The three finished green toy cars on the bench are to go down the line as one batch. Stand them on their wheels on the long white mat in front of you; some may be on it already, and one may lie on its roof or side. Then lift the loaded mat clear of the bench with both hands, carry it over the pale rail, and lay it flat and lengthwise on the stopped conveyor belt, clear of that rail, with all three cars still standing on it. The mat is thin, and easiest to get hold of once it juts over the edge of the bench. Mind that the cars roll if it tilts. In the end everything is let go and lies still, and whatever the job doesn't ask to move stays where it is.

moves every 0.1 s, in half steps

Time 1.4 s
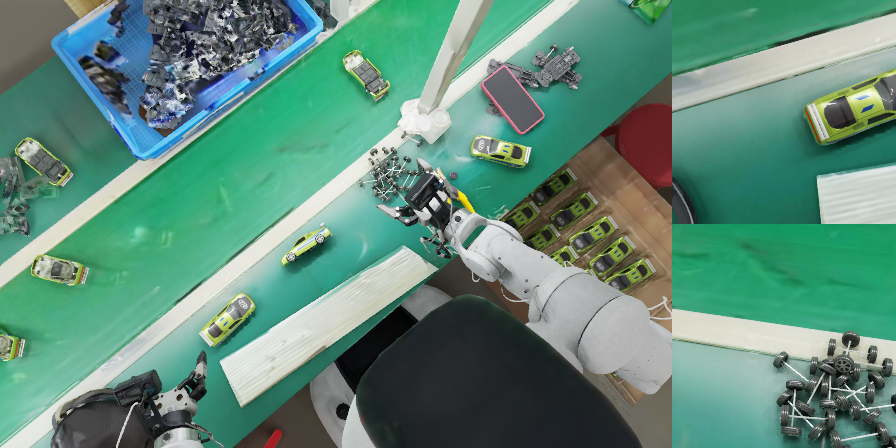C580 R529752320426527561564500577121e639725234 L420746227467558574591500541120e502734138

R515504507498496496469 L505504504497506500470
R530508513496494492470 L507508508494514501470
R554512525494490482479 L512514514492524501480
R566514529492488478500 L515516517490530503500
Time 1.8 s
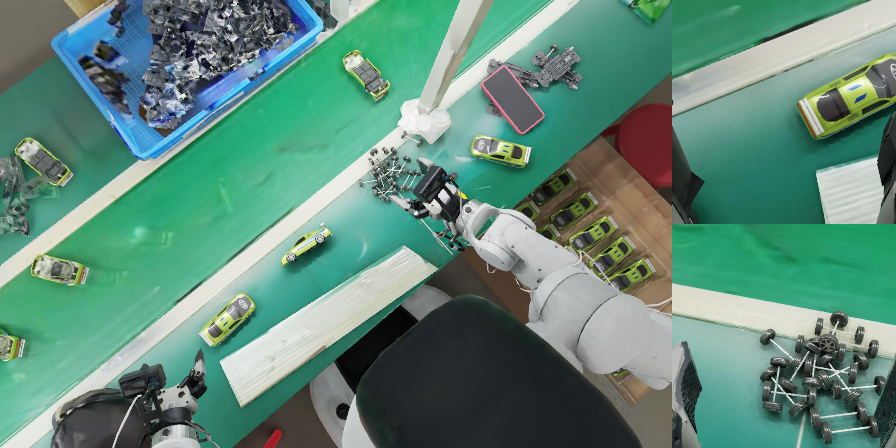C580 R536754323425536555559499581091e644721238 L422748229476561575596502529091e496733136

R583512537491486475500 L520522520486538504500
R590514538490484474500 L521526524483544505500
R596516543492484471500 L522528527482546504500
R596518543491482470500 L522528527482548504500e395460481
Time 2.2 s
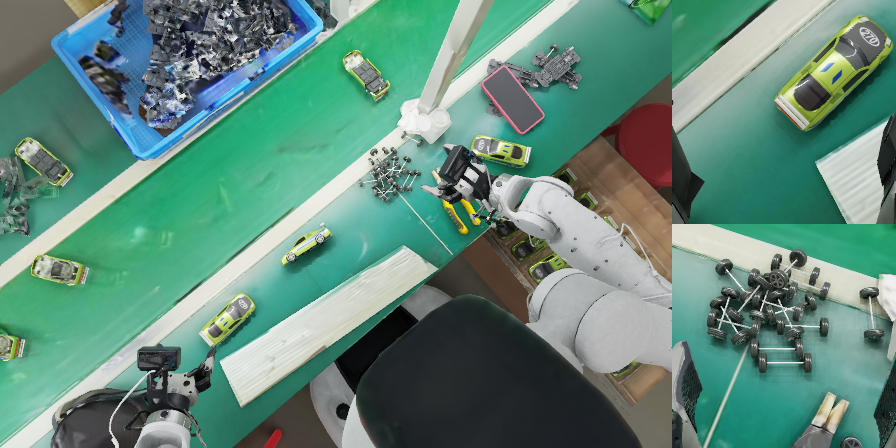C580 R552757329426553542547496588091e651712245 L427753234498569572600506498091e481729134

R596518543489484471500 L523528526482548504500e388448483
R597516545491484473500 L523530523481548505500
R593516543489484471500 L523528526481550505500
R595518544489484471500 L522526527481550505500e399450528
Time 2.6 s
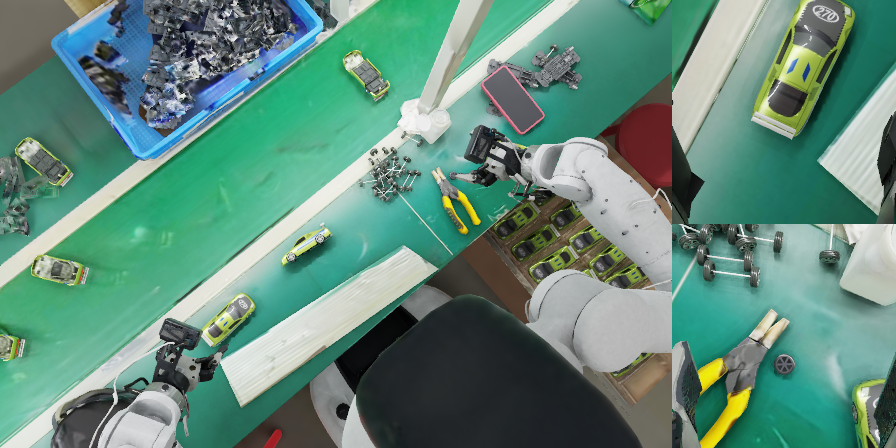C580 R571761336433569528535496594091e656703254 L433758239519578560593506463091e461720135

R593516543488484473500 L520526526483548505500e403446536
R595518544488484473500 L520528523483546505500
R588516541490484474500 L518524522483540505500
R580514537491488475500 L512518520486534504500
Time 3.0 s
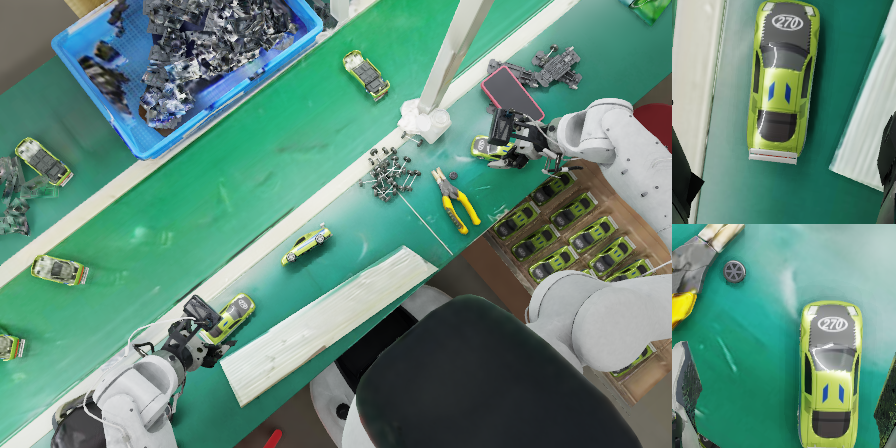C580 R588764344445582514522499597091e657696265 L438764244533584543577502436091e444709142

R560510527494490482500 L504514511489526504500e428408537
R545508520494492488500e500462536 L499510504491520505500e448428533
R525506510496496492500e501470524 L496504502495510503500
R512504501 L496500502
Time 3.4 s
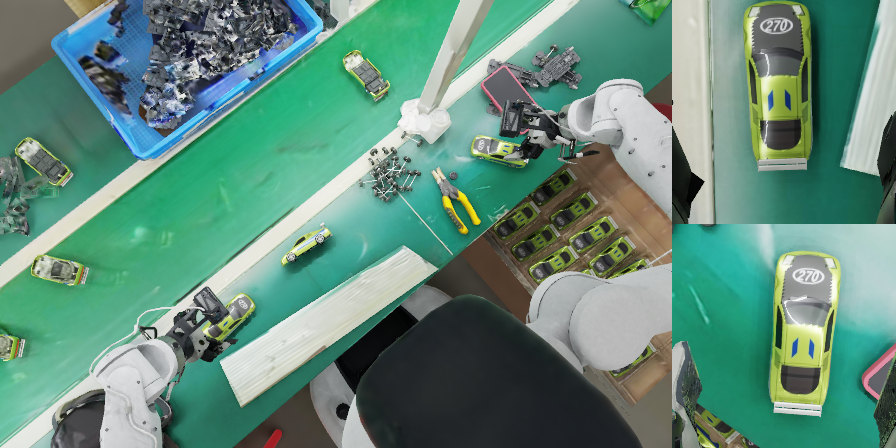C580 R595765347451587509518500598091e657691271 L439765245536586535569501428091e434697148

hold
hold
hold
hold
R501518506500502500488 L495516496
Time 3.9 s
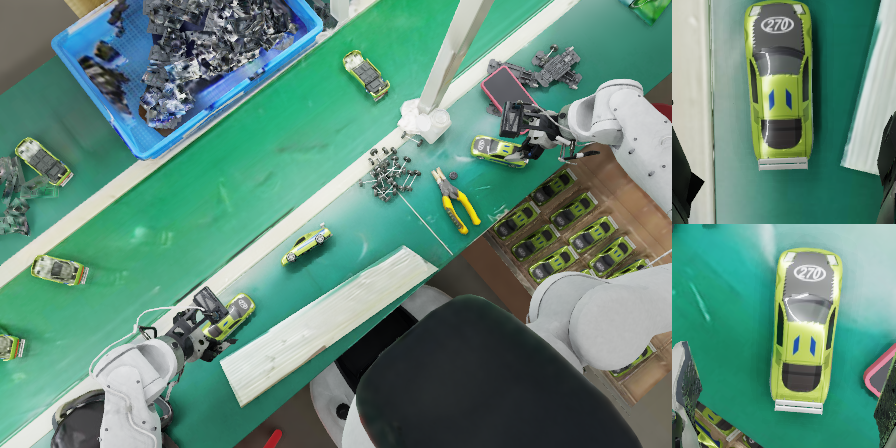C580 R596766347451587509518500598089e657691272 L438766245536586535569501428091e434697148

R501534508500504500488 L491534493
R504560511500508500492 L487562487498498499500
R503574515500510500500 L486576486498496499500
R504572511499508502500e490488535 L488574486
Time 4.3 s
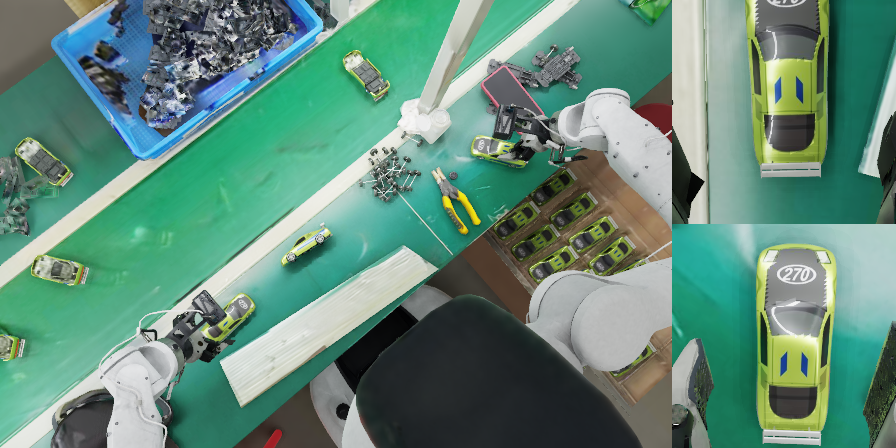C580 R596777350451586512523500597079e655692275 L435777243535586536570502429091e435699149

R503562510500506500500e489482537 L494566488
R507556501 L498554493
R507550495 L502548494e497502513
R503542500 L502544497e493496515
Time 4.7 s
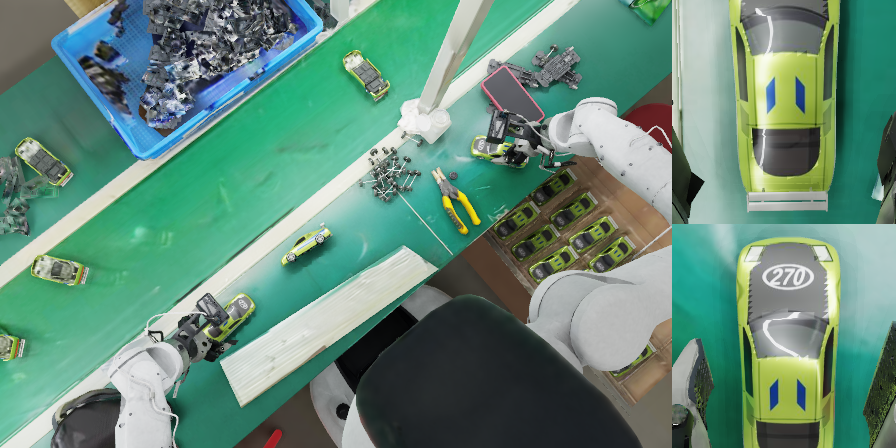C580 R596787350451586513525500597079e653690281 L435787242536586536570501429091e436702151

R502540501 L498542496
R502524501 L498524499
R502508501 L503508500
hold
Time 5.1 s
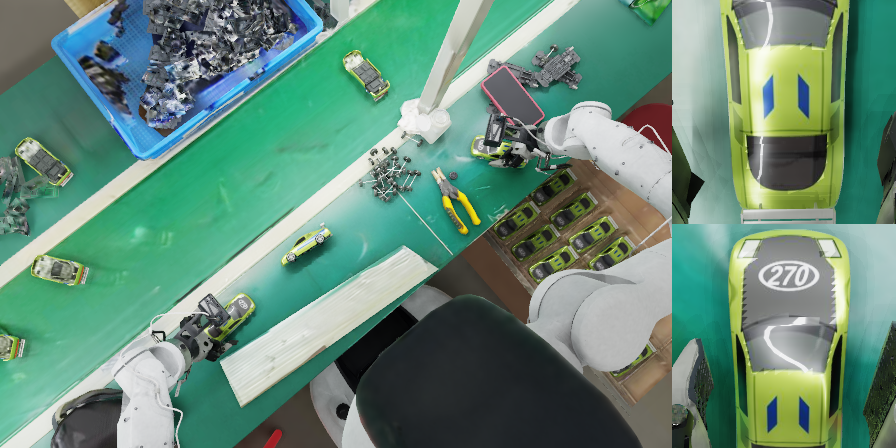C580 R596791350451587513525500597079e652689284 L434791242535586536570501429091e436703152

hold
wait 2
R502500501500500500463 L502502501500498500460
R502500501500500500463 L502500501500498500460
R500500500500500500474 L502500501500500500463
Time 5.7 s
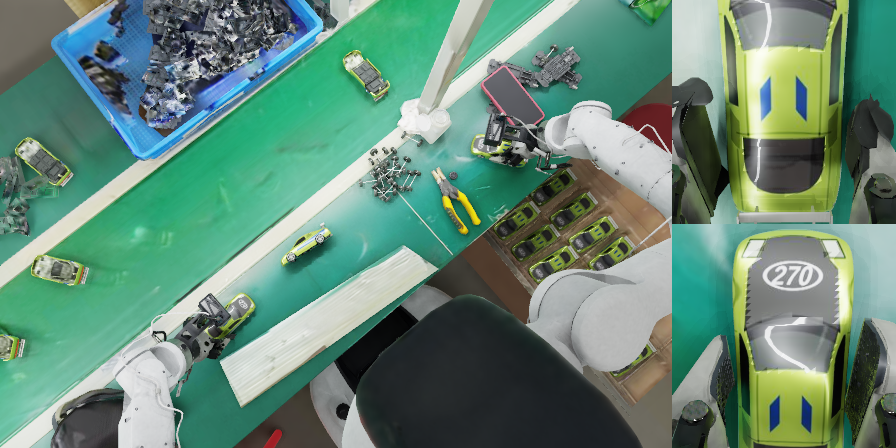C580 R596791350451586513525500597058e652689284 L434791242535586536571501430060e436703152

R502502501500500500485 L500500500500500500482
R502502501500500500485 L500500500500500500485
R503502500498500499485 L500500500500500500485
R503500500 L498500499500500500485
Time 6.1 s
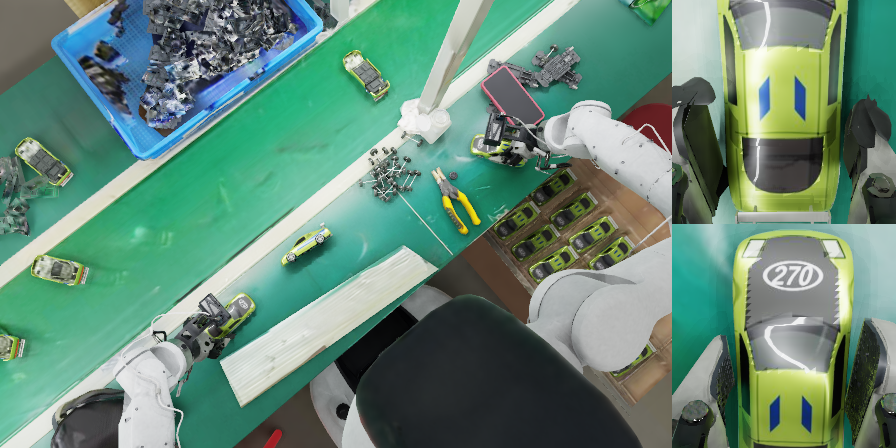C580 R596791350451586512525500597058e652689284 L434791242535586536571501430058e436703152

R503500500
hold
hold
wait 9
R500480500 L500488500
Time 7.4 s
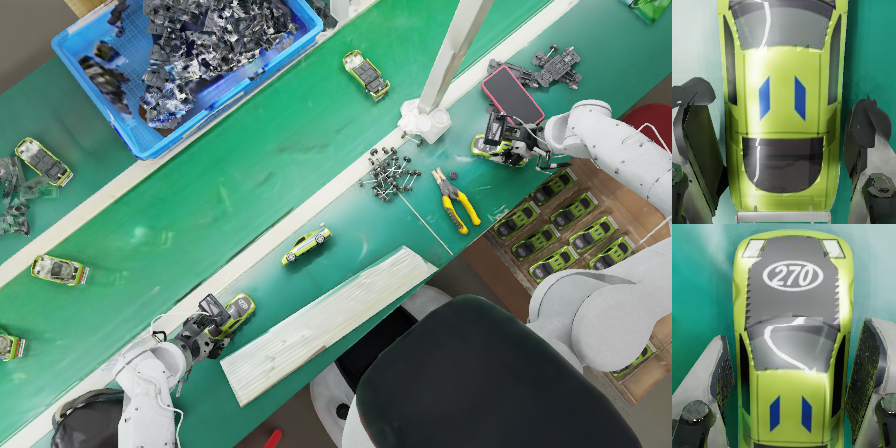C580 R596791350451587512525501597058e652689284 L434791242535586536571501430058e436703152

R500458500 L500478500
R486432492500498503490 L502462504
R478420483502494504490 L501450508e485464493
R453444453502484504490 L507444508e483456492
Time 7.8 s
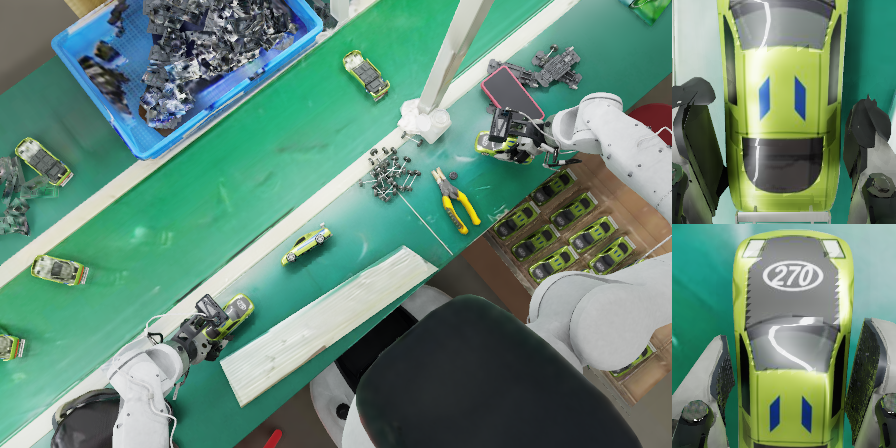C580 R595780349452587511524501597058e655690277 L435786242536586536571500430058e434699151

R433474427502478501490 L513444506
R422496411500474500490 L539458505502506501490
R421498410499474502490 L558472507502508501490
R423502407499472502490 L572488506501508498490
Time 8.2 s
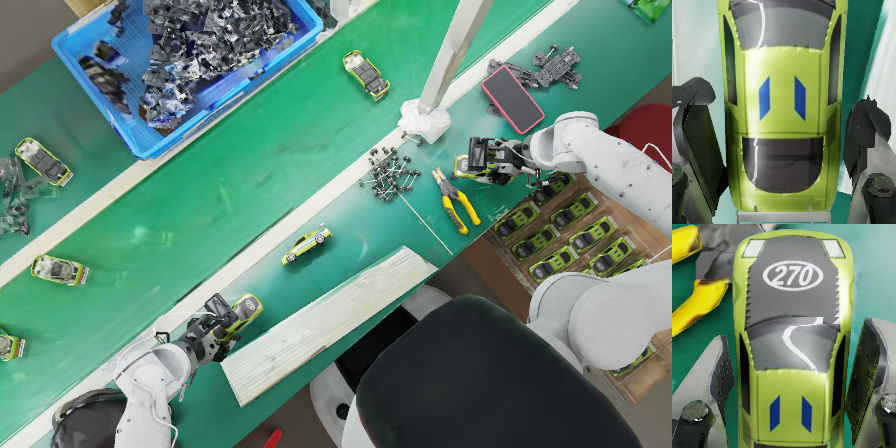C580 R580777332450587503506500600058e656690274 L442778242535587535569501428058e433694148

R423502407499472502490 L573496504501508498490
R422502405499472502490 L577502502500506500490
R420502407499472502490 L577502502501506498490
R422502405497472500490 L582500503500508497490e498502506
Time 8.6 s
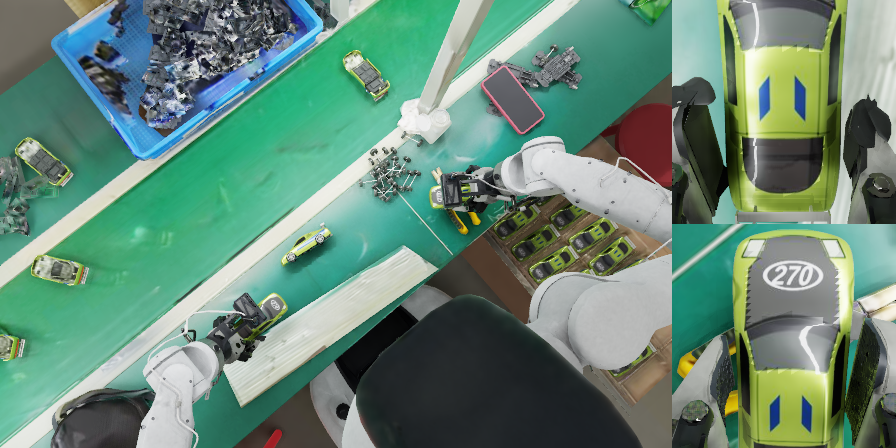C580 R565778314450587494488500599058e655689278 L456778242537587534567501425058e434695148

R423502407497472500490 L579500503500508497490e497504510
R423500407499472502490 L578498505501508498490
R423500407499472502490 L576498504503508500490
R422498405499470502490 L580500502501508498490
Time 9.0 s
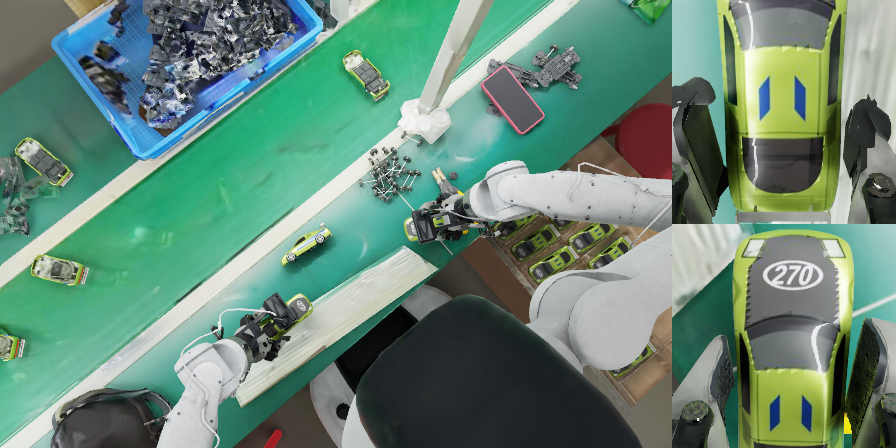C580 R550779297452587485471500596058e646684292 L470779243538587532563501422058e434697150

R425498405500470500490 L580500502500508497490
R427500405500470500490 L577500502500508497490
R430504402498468499490 L576500504501506498490
R436506404497470498490 L567500502501506498490
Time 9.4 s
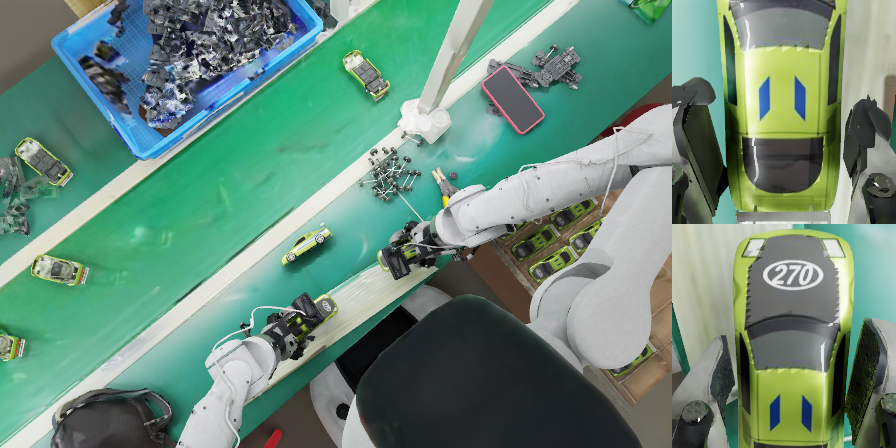C580 R535779280455587478454499589058e623675314 L484779243539587530560501420058e435701153

R435502408498472499490 L560498501501506498490
R450500425497478500490e372486540 L546498503
R462500442497482500490e393482526 L539498502500504497490
R481502475501490498490 L523498500
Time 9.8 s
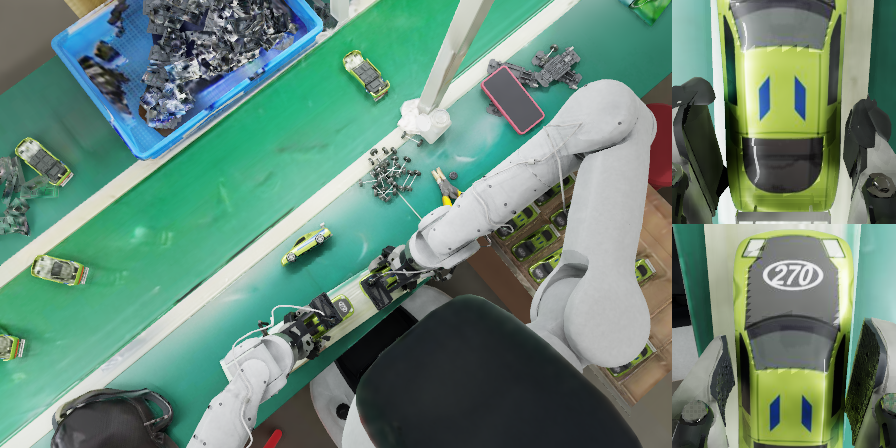C580 R526779267459586471443501582058e601673322 L491779244540587530558501419058e435704155

R492500494 L510498500
L506498499
L506498499
L506498499
L504498501
L504498501
L504498501
L504498501
L504498501
hold
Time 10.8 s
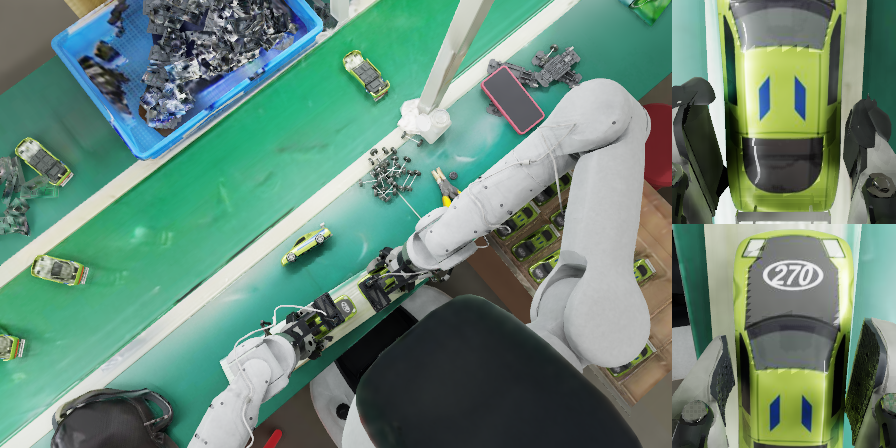C580 R526779267459587471442500582058e598673322 L492779243541586529558500418058e436705155

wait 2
R501514498 L500514500
R502530497 L500528500
R504540495 L500540497
R504540495e452504503 L500542497
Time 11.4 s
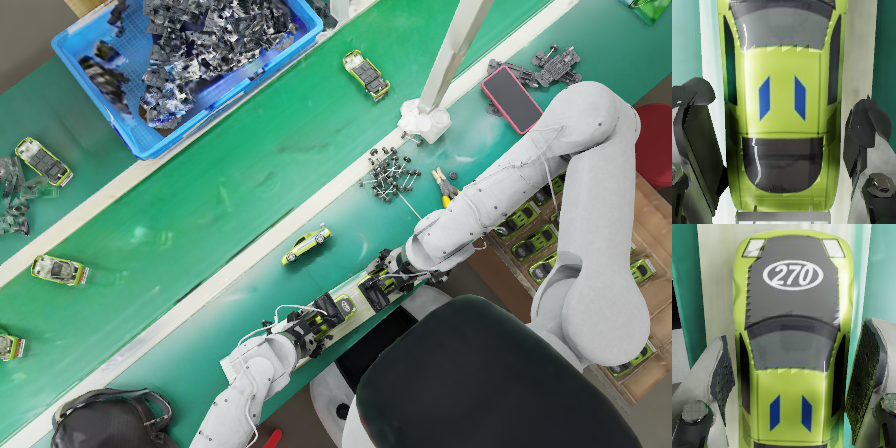C580 R526784266459586471442500582058e596676323 L492783244541586530558501418058e436706156

R504540495e445500502 L501540496
R506540499 L501540496
R504524501 L500524497
R503508500e487500500 L500510497
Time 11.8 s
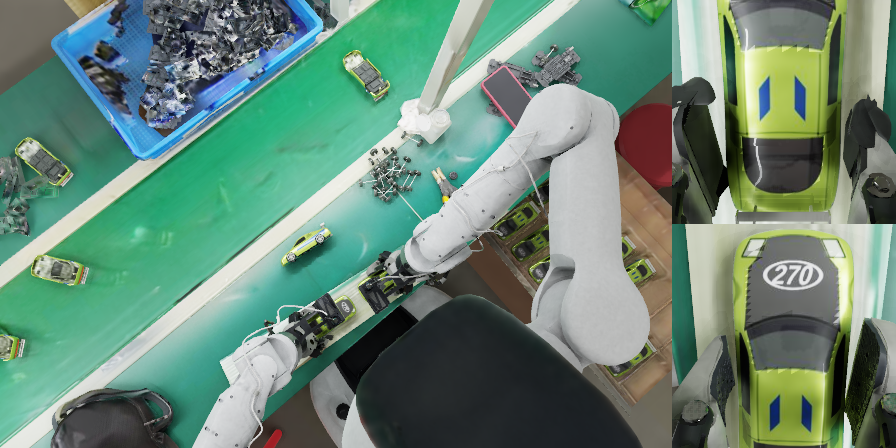C580 R526790266459586471442501582058e589677323 L492790243541586529558500418058e438708157

Re490496500
hold
hold
hold
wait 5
